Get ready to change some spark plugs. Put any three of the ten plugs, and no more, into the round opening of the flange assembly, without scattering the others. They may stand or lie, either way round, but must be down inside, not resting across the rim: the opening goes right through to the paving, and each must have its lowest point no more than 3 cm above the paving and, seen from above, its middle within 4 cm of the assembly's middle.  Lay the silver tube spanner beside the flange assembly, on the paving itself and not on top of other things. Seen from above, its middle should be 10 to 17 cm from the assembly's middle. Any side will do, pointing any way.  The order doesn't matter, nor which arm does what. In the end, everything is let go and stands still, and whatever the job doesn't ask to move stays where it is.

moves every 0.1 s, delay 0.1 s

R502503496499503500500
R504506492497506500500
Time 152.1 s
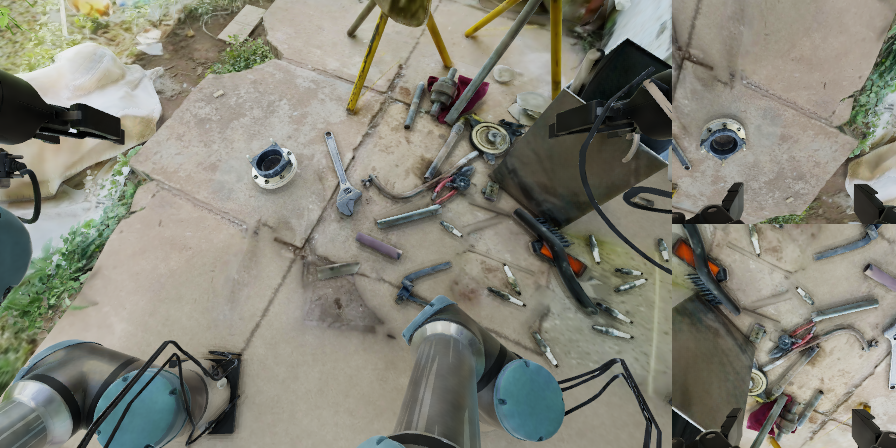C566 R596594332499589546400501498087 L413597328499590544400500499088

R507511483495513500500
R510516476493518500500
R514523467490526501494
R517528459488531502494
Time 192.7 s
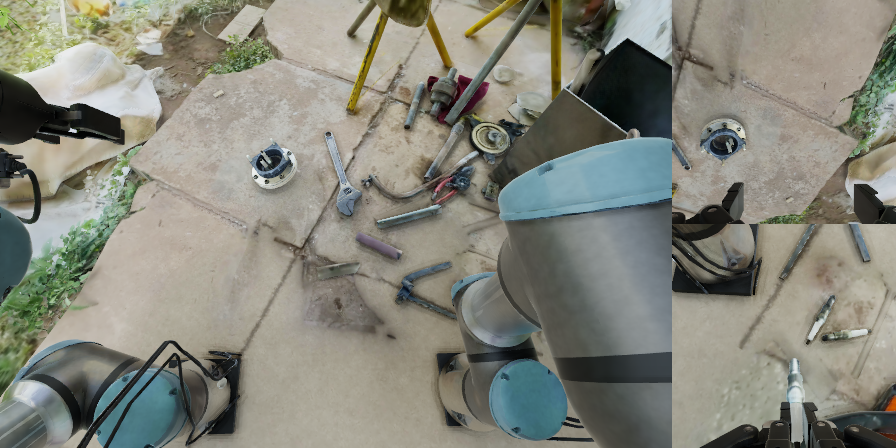C566 R641658281478598497484500599013 L413597328499590544400500499088

R398481548504457489490
R398483549504457490490
R398484549505457490490
R397485549506457491490
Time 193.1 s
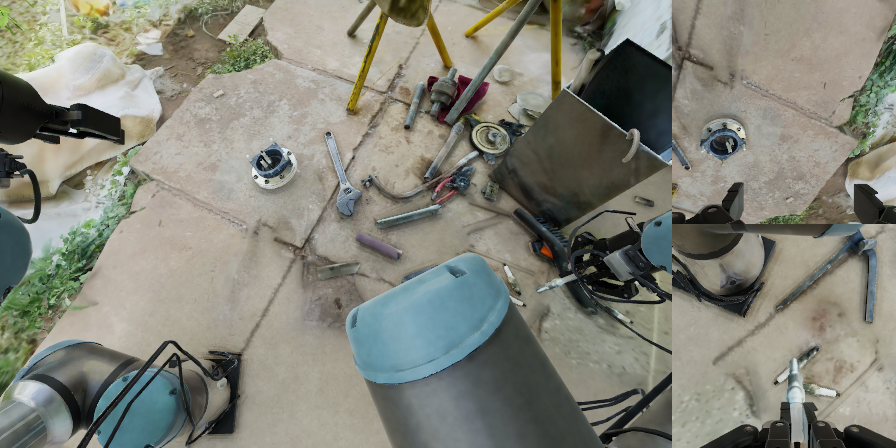C566 R614652295490599494446500584013 L413597328499590544400500499088

R397486550507457492490
R397486550508457493490
R397487551508457494490
R397487552509457494490
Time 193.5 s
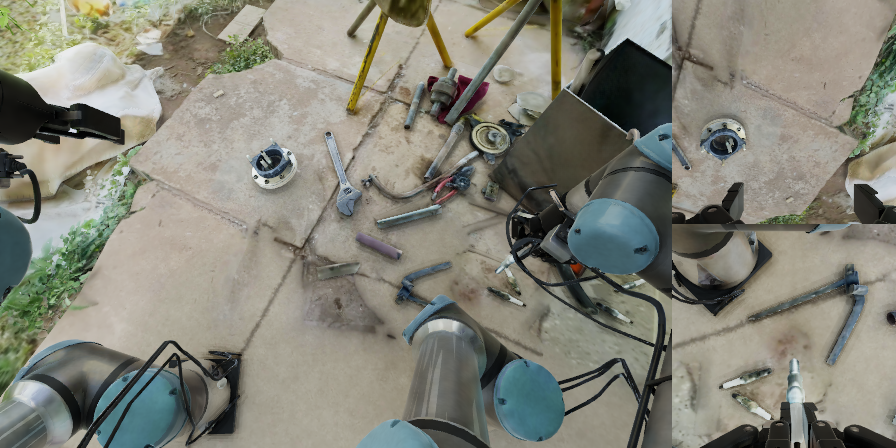C566 R593649305497600497423500564013 L413597328499590544400500499088

R397488553509457495490
R396490554510457496490
R396491554510457497490
R396492555510458498490
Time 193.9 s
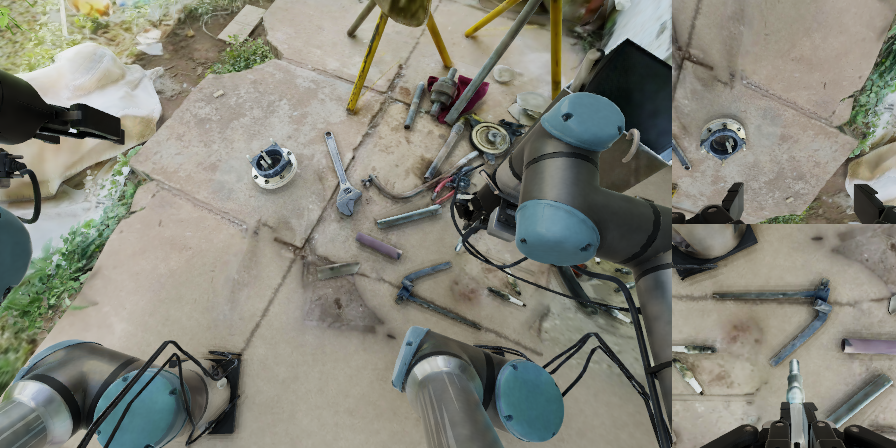C566 R565646320501600506404500528013 L413597328499590544400500499088

R396494555510458499490
R396495555510458500490
R396496555510457501490
R395497556510457501490
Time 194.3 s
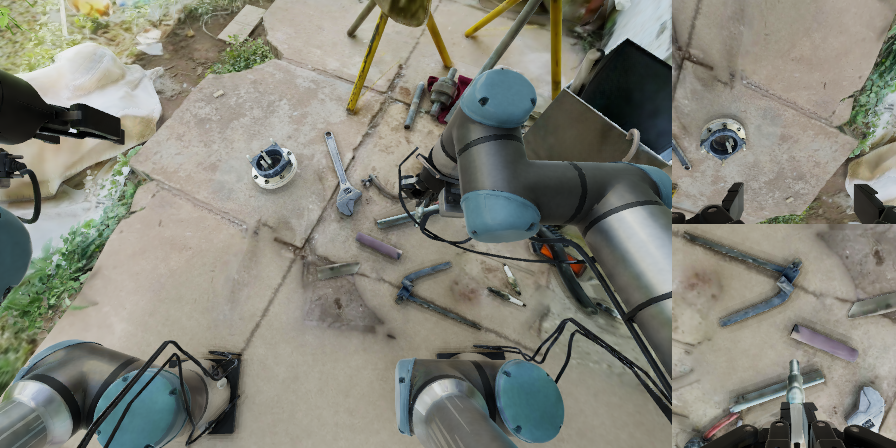C566 R541645334498599514400499493013 L413597328499590544400500499088

R395498556510457502490
R395499556509458503490
R396500556509458504490
R396501556508458505490
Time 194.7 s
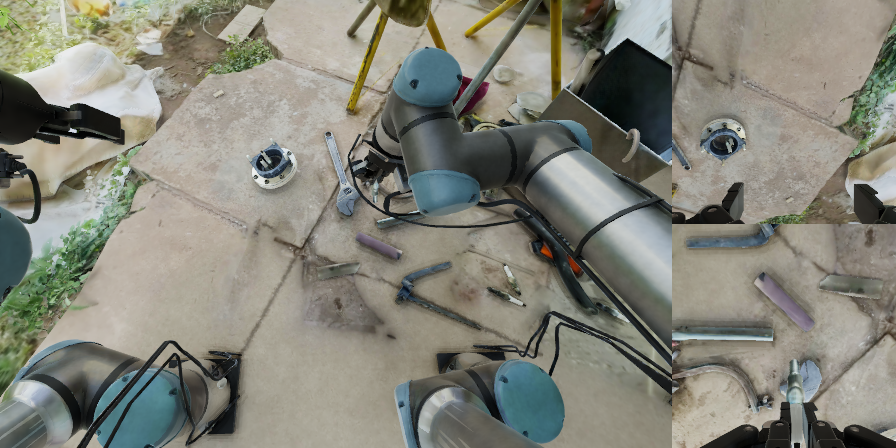C566 R516644347490598519409499459013 L413597328499590544400500499088

R396501556508458505490
R396501556508458506490
R396501556507458507490
R396501556507457507490
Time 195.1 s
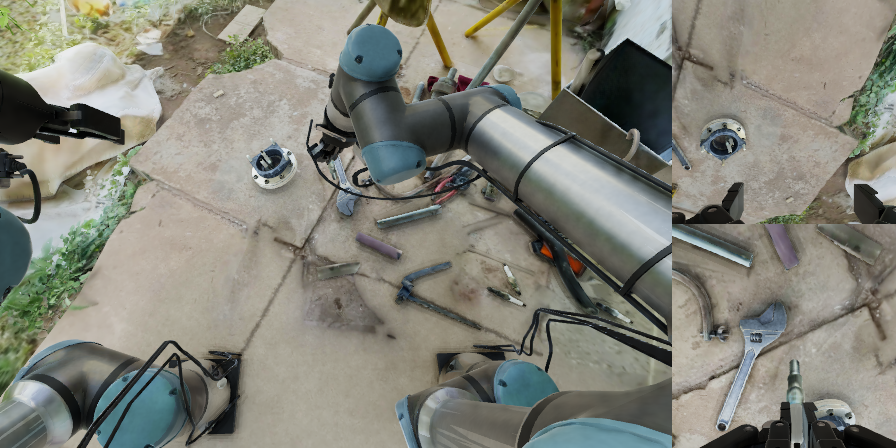C566 R492644361478596520429498430013 L413597328499590544400500499088

R399502555506458508490
R401504553505459508490
R411512548504463507490
R420520542503467506490
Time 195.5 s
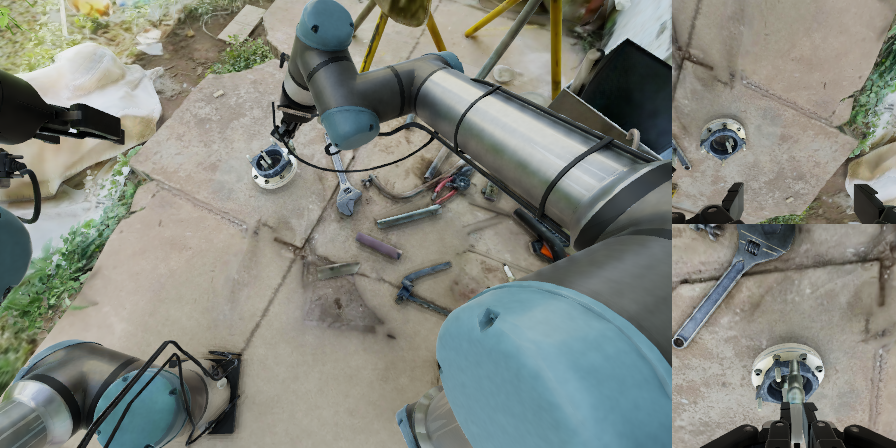C566 R471645373467593515453498412013 L413597328499590544400500499088

R439530532502475505490
R454537524501481504490
R471536515501488503490
R483532509501493502490
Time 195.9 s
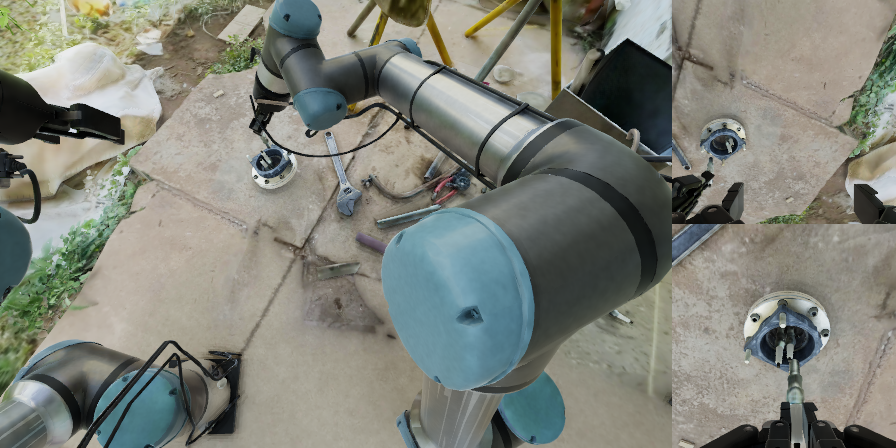C566 R457651380461592509472498404013 L413597328499590544400500499088

R491523505500496501490
R495515502
R498509501
R499505500
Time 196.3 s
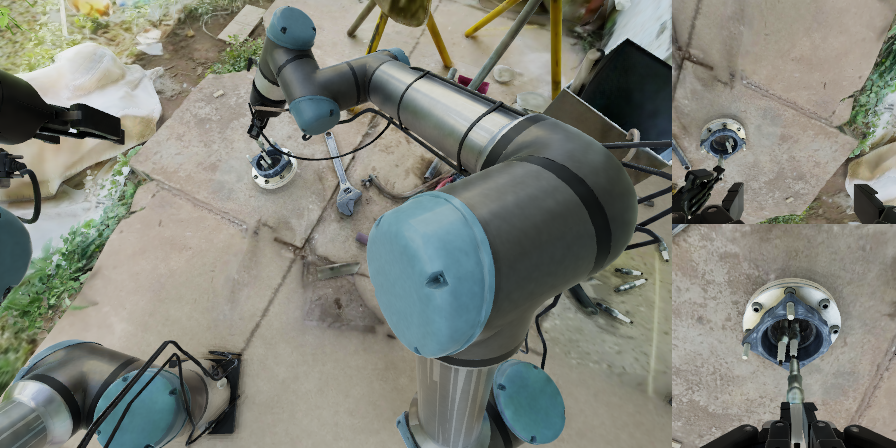C566 R455656381460591508475498403013 L413597328499590544400500499088

R499503500
hold
hold
hold
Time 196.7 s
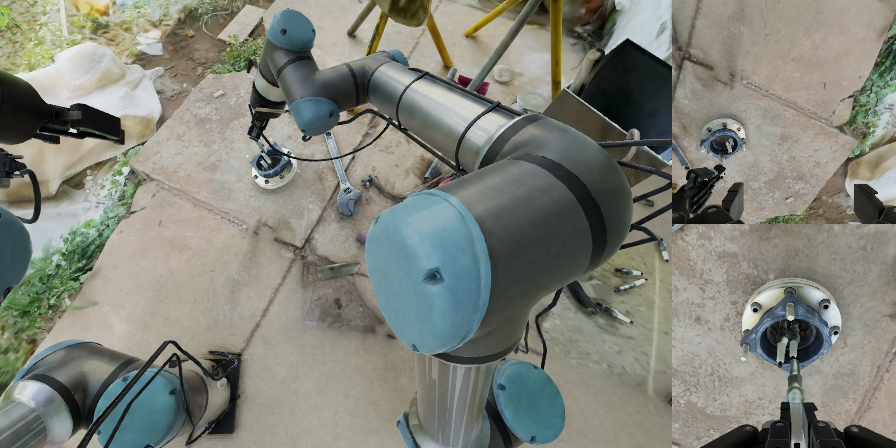C566 R454657381460591508476498403013 L413597328499590544400500499088

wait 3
R502506500
R504512499
R508523498
R512534496
R514539496
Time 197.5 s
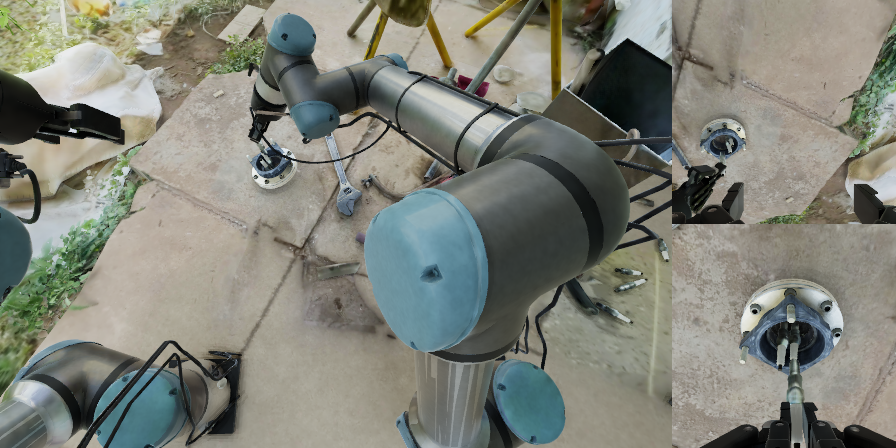C566 R455660381460591508476498403013 L413597328499590544400500499088

R515541496
R514539496
R513535496
R511530497
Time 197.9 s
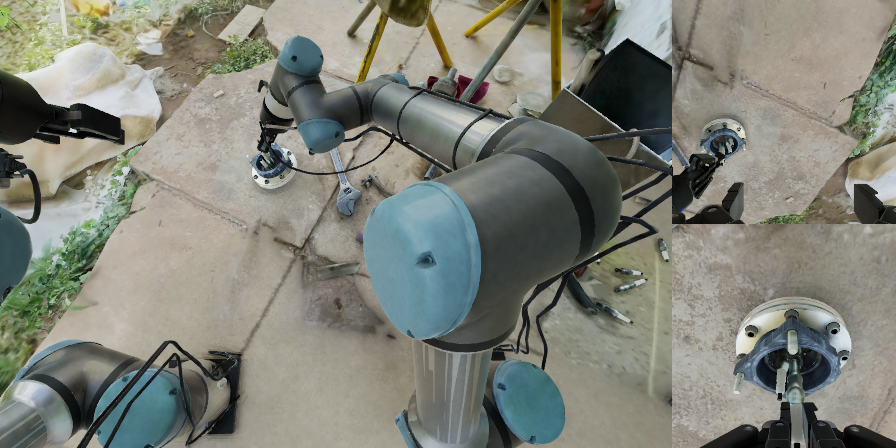C566 R458670380460591508476498403013 L413597328499590544400500499088

R509525497
R507519498
R506515498
R504510499501500500514
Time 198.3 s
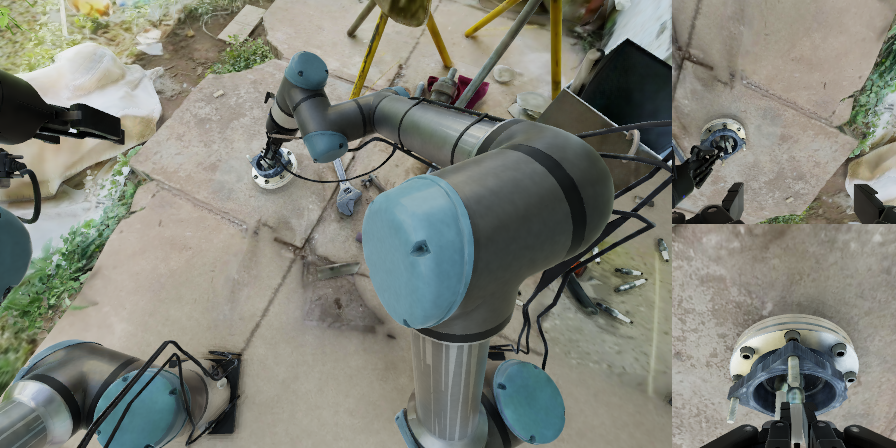C566 R460676379460591508476498403013 L413597328499590544400500499088

R503507499501500500510
R502504499501500500510
R502503500500500500510
R502502500500500499506
